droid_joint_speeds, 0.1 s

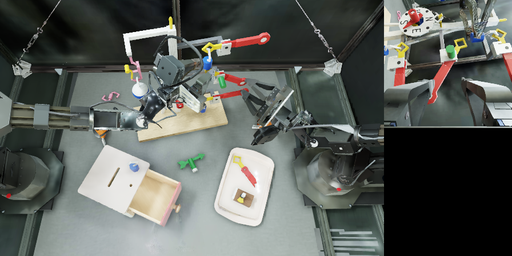R joints -27 -26 74 18 -53 -93, 196 -191 223, 64 77 3, 8 -11 99, 41. L joints 8 12 11 -66 -43 56, 211 -75 294, 71 -70 -3, 70 71 -4, 33. Camera -196 -27 821, 42 -2 -91, -2 -100 1

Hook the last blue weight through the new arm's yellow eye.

[0.67, 0.43, -0.36, 0.18, 0.15, 0.53, 0.34, -0.03, -0.12, 0.04, -0.11, 0.01, 0.11, 0.47]
